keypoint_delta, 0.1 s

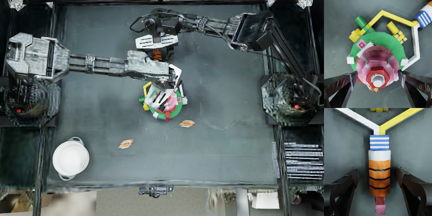R -13 975 433, 3 98 -21, -99 0 -15, 64. L 15 892 255, 3 100 -1, 54 -1 84, 67. Camera 990, 0 97 24, 100 0 0

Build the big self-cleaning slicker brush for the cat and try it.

R500498501503501501494500500 L499504500501501504495501497
